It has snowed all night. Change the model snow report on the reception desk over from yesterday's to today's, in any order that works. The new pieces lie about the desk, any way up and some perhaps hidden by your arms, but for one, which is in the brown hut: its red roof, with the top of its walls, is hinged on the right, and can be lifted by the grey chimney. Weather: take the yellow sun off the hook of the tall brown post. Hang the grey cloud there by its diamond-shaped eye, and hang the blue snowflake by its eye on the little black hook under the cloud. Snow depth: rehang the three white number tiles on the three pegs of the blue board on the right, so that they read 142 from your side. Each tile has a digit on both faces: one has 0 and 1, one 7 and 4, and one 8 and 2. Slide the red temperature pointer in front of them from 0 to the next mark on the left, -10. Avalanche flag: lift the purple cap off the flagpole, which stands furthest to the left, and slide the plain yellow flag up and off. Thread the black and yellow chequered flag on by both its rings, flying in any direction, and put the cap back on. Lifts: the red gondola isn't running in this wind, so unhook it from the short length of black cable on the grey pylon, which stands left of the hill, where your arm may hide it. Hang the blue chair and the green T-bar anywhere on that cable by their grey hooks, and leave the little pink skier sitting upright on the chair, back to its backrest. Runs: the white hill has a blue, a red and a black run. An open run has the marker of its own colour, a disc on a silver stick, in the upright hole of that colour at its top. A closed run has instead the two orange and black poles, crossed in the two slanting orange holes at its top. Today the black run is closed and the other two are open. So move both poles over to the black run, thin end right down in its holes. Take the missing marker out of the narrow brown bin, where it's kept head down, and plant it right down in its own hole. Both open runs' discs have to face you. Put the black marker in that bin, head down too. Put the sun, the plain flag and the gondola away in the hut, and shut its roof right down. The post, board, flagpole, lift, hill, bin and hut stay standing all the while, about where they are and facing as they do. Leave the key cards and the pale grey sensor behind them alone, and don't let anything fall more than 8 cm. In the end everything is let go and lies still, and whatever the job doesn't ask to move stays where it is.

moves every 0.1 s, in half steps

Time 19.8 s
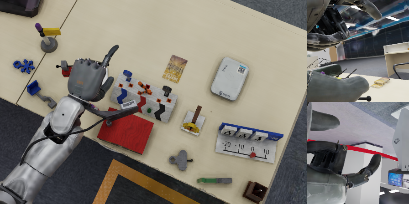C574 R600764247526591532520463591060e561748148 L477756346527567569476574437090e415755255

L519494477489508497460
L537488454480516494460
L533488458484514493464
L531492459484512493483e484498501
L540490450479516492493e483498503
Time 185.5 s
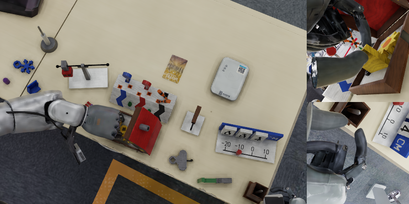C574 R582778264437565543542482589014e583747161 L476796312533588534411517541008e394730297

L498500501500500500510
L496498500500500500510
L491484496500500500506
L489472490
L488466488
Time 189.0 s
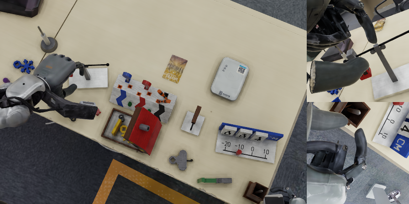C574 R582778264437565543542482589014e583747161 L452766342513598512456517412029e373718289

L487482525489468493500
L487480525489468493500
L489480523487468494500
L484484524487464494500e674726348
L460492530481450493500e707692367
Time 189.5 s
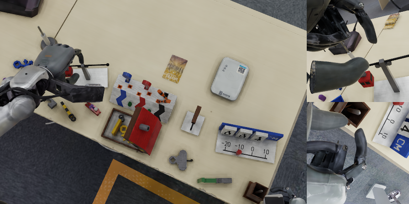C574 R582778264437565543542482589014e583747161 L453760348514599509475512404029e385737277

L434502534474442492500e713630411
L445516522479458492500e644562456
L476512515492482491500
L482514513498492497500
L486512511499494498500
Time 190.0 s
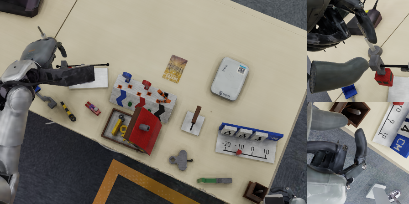C574 R582778264437565543542482589014e583747161 L443763353517599502500502400029e409752267

L486510508e531506497
L488508507499498498500e537508496
L496508505497496495500
L491508508
L493508507499496498500
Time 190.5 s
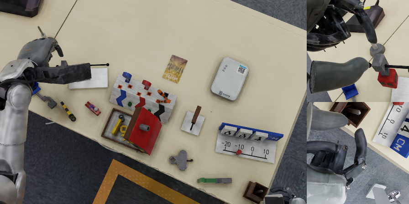C574 R582778264437565543542482589014e583747161 L440765354517599501502501400029e413753267

L493506507e523502500
L498502504e526502500
L504500500
hold
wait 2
L503510501
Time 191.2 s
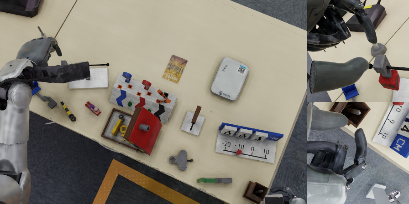C574 R582778264437565543542482589014e583747161 L439766355517598502504501400030e416753267

L506520501498498501500
L508526498
L508524498
L504520500e517502494
L503516498e520502495
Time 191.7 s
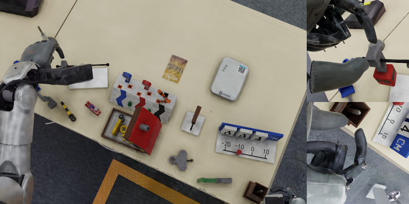C574 R582778264437565543542482589014e583747161 L440771355516599501504500400030e417754265

L504512500
L503514501
L504514500
L504512500500500500493
L504508502500500500493
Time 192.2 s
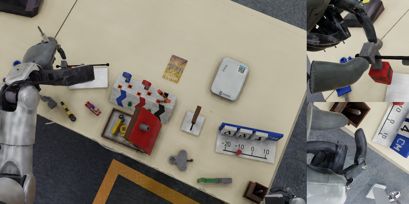C574 R582778264437565543542482589014e583747161 L441773355517599502505501400029e419754265

L501506502497502499493
L501504502499502498495
L501500502500500500486e513500502
L501500502500500500488e513500499
L503500501500500500493
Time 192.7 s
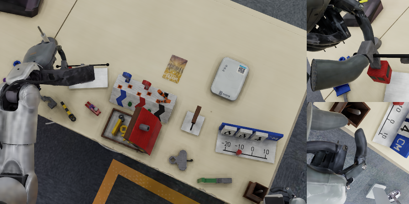C574 R582778264437565543542482589014e583747161 L441774355517599501504500400020e420754265

L500500500500500500493
L500500500500500500493
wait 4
L502494499
L502486499503500501490
L500484504
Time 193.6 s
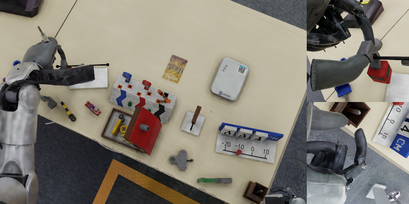C574 R582778264437565543542482589014e583747161 L441772355516599502504501400020e420754265

L501488509
L499492514
L498496515
L498498513
L498498513
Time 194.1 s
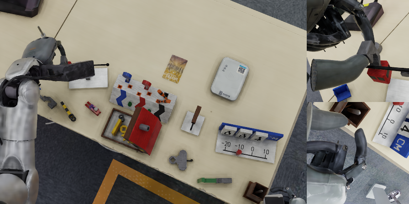C574 R582778264437565543542482589014e583747161 L441771358516599502504501400020e420753268

L499500514
L498500513
L500498507
hold
hold
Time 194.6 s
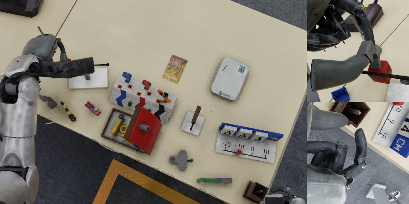C574 R582778264437565543542482589014e583747161 L441771360517599502504501400020e420752271

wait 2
L512468528500502500490
L524434554501504497490
L525412544501516490490
L520412518499526487490
L507426496498528485490
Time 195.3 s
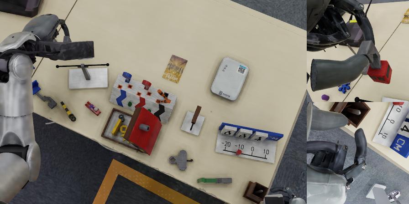C574 R582778264437565543542482589014e583747161 L446755366523597497490499401020e420748283

L503436482497530483490
L496448474495528484490
L497450472497528483490
L493456469497530488490
L493460466495530489490
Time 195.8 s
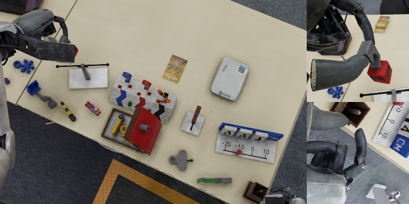C574 R582778264437565543542482589014e583747161 L447740359537592485462500408020e407742289

L496460467494530487490
L496460467494530487490
L498462466494530487490
L500464465493532488490
L506478456488532491490e445460510
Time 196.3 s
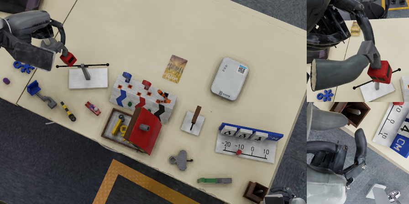C574 R582778264437565543542482589014e583747161 L447730349542585468437502422020e392734292

L512488450485530498490
L519516446481526507490
L526532447478522514490e471472506
L517524466486514511490e470470504
L514532470488508515490
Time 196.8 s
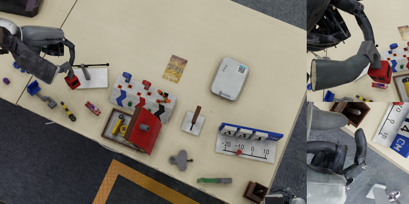C574 R582778264437565543542482589014e583747161 L452734337529581448424486436020e385727294

L524542462483510518490
L521538466486510516490e486474511
L521536469486508516490e485470514
L522546463482508520490
L522540467486508516490
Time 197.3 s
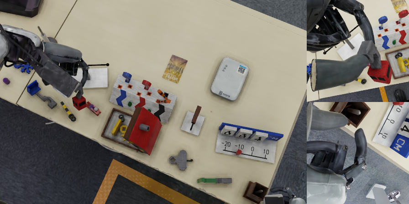C574 R582778264437565543542482589014e583747161 L458744328512575435424465446020e383722297

L523536469486508516490e507484519
L526544463483508518490e510482524
L519540470487508517490
L522540470486508516490
L529546463483508518490
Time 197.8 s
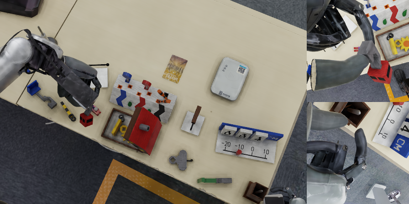C574 R582778264437565543542482589014e583747161 L463755320497566425427447456020e388721301

L526540465484508517490e521482527
L526538474488508515490
L533546477486508516490
L540550473484508517490
L544546487488506512490
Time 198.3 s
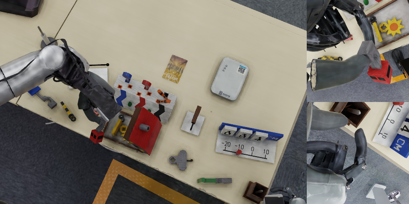C574 R582778264437565543542482589014e583747161 L471767313483554418433432469020e398720308

L550546497494504509490
L550544497494504506490e567504517
L533528496495502503490e545490519
L524520509
L526520512
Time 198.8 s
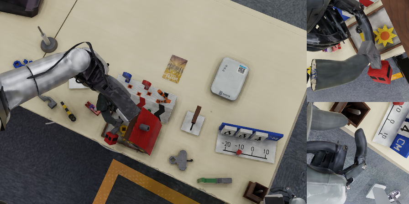C574 R582778264437565543542482589014e583747161 L480776314480551416436429472020e411721311

L528518507
L522514505
L518512503
L515510502e524496504
L513508502e521496504
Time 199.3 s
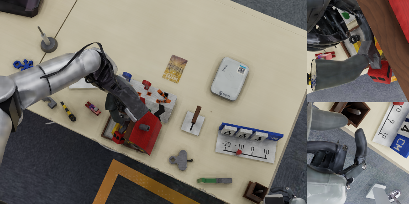C574 R582778264437565543542482589014e583747161 L485779315480550416436429473020e418722311

L512508504
L511508503
L511508503
L508506502498502501490
L506502499
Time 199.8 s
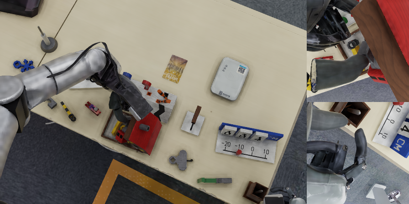C574 R582778264437565543542482589014e583747161 L487781316479550416436428473020e422722311

hold
hold
hold
L502498499502502499490
hold
L502510499
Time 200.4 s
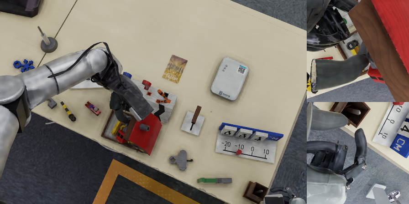C574 R582778264437565543542482589014e583747161 L487781316479551416435429473020e422722311

L500522500
L501524497
L501522497
L501518497
L499510498e502514492
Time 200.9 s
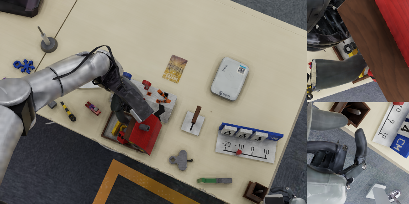C574 R582778264437565543542482589014e583747161 L488786316478551417435429473020e425724310

L499510498e501514490
L502512499
L501514497
L501514497
L501510497
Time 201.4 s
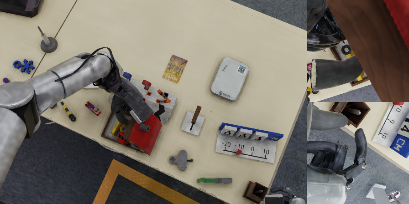C574 R582778264437565543542482589014e583747161 L488788316479551417435429473020e427726309

L501504497
hold
hold
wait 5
L500500500502500499514
L500500500502500499507
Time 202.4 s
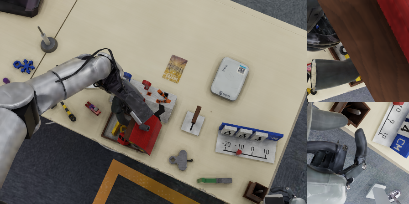C574 R582778264437565543542482589014e583747161 L488789316479551417435429473020e427726309

hold
hold
hold
hold
L498498501500500500510
L497494502500500500510
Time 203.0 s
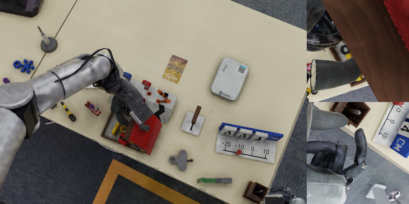C574 R582778264437565543542482589014e583747161 L487789316479551417435429473024e427726309

L508484509500500500506
L518476515
L528470518
L527470516
L518482510
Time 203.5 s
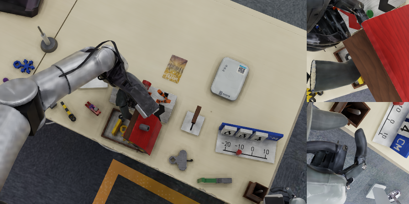C574 R582778264437565543542482589014e583747161 L492783319479551417435429473026e430723310

L507494503
hold
hold
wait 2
L468474487
L437448473
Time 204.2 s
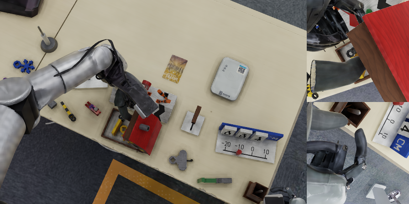C574 R582778264437565543542482589014e583747161 L488779318479551417435429473026e425722311

L426434475507508500500
L436426476513516502500e410446518
L468428487516522499500e453436527
L487436501522526501500
L508442502523528500500
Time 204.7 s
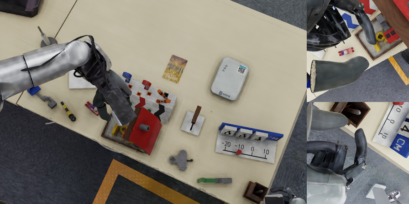C574 R582778264437565543542482589014e583747161 L478762314465561429431432475026e409712315

L513448506523528500500
L518452506522528501500e527446525
L520450506522528501500e531442523
L520450509523528500500
L521452508523530500500
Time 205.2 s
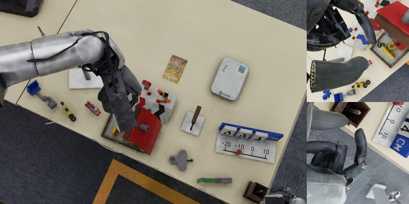C574 R582778264437565543542482589014e583747161 L482750315450572453426436481026e415701320

L520460506523530500500
L522464505523528500500e532456511
L522472505521528499500e531460509
L520478509523528500500
L519488505522528501500
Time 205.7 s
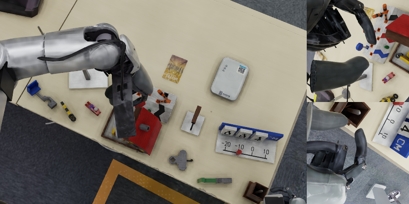C574 R582778264437565543542482589014e583747161 L487743317441579483422439487026e423694322

L521494504522528501500
L520502502521528499500
L520508502519528500500
L519514500519528500500
L519516500520528502500
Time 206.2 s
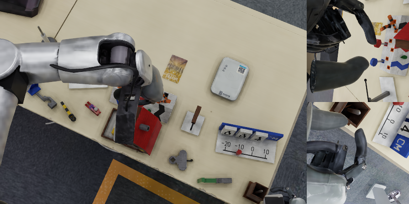C574 R582778264437565543542482589014e583747161 L492745319440579514420440496026e429695321

L519518500520528502500
L520514502522530501500
L520520495522530501500
L523526488522528501500e525522491
L527538467514522501500
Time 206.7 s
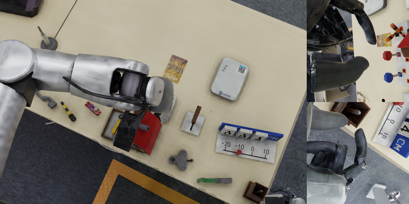C574 R582778264437565543542482589014e583747161 L497750318447573544420440504026e435695320

L527544453508516502500
L524540455507512500500
L512524474503506501500e516534488
L510518478
L512518474
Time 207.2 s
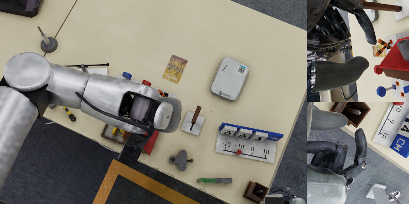C574 R582778264437565543542482589014e583747161 L502758310450571550421440506026e441704317

L511520472
L508516479500502500500
L507514484
L505512485
L503510486
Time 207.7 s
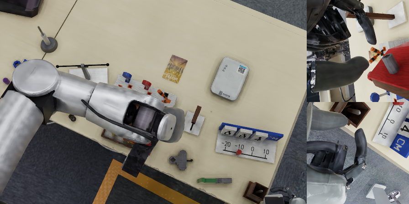C574 R582778264437565543542482589014e583747161 L504761305451571551420440507026e443708315

L504510491
L504510491
L504510488
L502508492
L501504497
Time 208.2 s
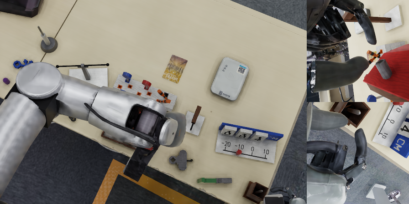C574 R582778264437565543542482589014e583747161 L504763303451571551421440507026e445709314

hold
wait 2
L497506507
L494510513
L490510522
L491510524
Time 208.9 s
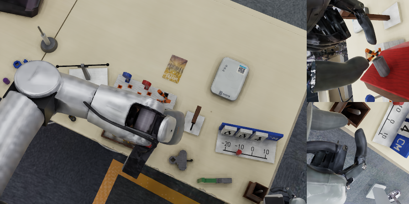C574 R582778264437565543542482589014e583747161 L503765306451571551421440508026e443709315

L489512516
L487516506
L485520498
L483518496
L490514499501500502492
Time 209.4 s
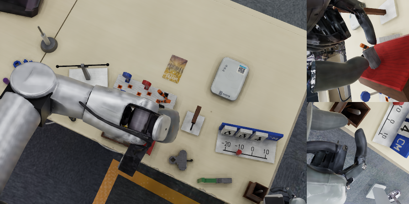C574 R582778264437565543542482589014e583747161 L500768307451571551421439507027e440711315

L498508501501500502492
L500504500500500500492
L500504500500500500495e497514495
L501502502500500500490e497514495
L499502498498500501491
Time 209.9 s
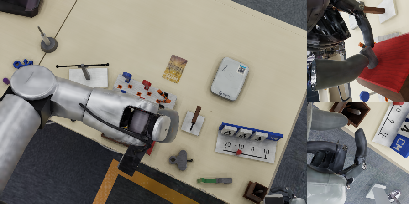C574 R582778264437565543542482589014e583747161 L500769307450570551421439507017e440713314

L500500500500500500494
L502500499500500500494
L502500499500500500495
L486502504494500487490
L471504511489498474490
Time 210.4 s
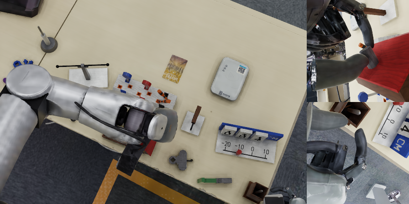C574 R582778264437565543542482589014e583747161 L499769308455575549417444509017e435714314

L460506515487498471490
L459508514487498471490
L461510512489498471490e403530484
L461512512489498471490e406536473
L463516509487498471490
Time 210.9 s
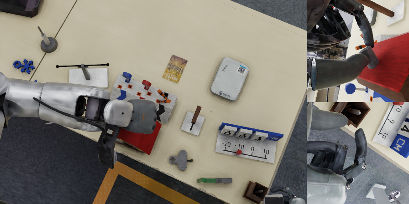C574 R582778264437565543542482589014e583747161 L490772311477589540405470512017e411718312

L464518510487498471490
L464518510487498471490
L465520512489498471490e430524459
L465524512489498471490e438528453
L466528509487496471490
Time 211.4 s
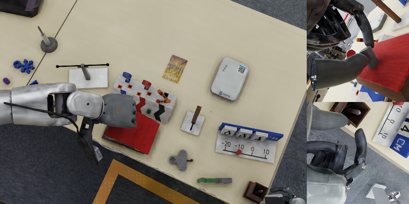C574 R582778264437565543542482589014e583747161 L482776313504595530401499514017e394722304

L467528511488496472490
L469528510488496472490
L470530509489498471490
L474532507489498471490
L483520506492498484490
